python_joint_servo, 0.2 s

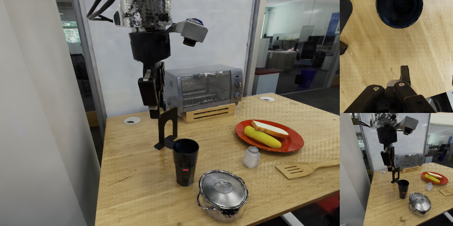R joints 29 19 1 -89 -6 108 -8, 589 301 263, 4 -9 -100, -63 77 -9, 49. Camera 311 525 414, 66 -62 -42, -70 -72 -3
arm.servo_j([0.499, 0.332, 0.010, -1.547, -0.108, 1.885, -0.148])
arm.gripper.move(0.049)

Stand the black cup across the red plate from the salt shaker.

arm.servo_j([0.489, 0.227, 0.004, -1.782, -0.115, 2.034, -0.114])
arm.gripper.move(0.088)
